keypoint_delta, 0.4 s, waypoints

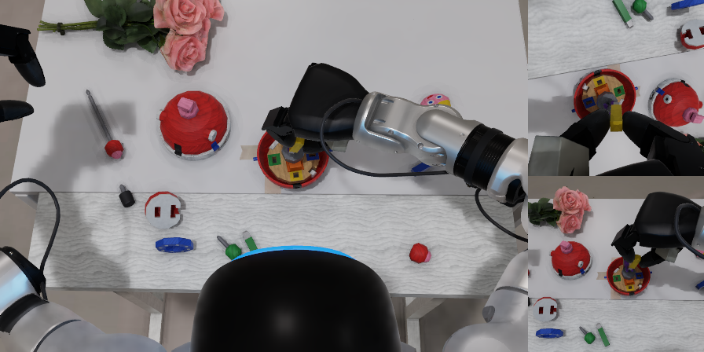R 3 696 308, -27 96 3, -95 -27 14, 9, tips -7 70 124, -11 87 122, -48 36 55. L -276 537 299, 61 79 -4, 37 -24 90, 19, tips 17 71 123, 17 96 127, 51 47 52. Camera 845, -6 93 35, 100 6 0

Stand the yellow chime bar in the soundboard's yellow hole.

R476536501533502498549514489i500500500 L500500500502499504498501496t500501500i500499500
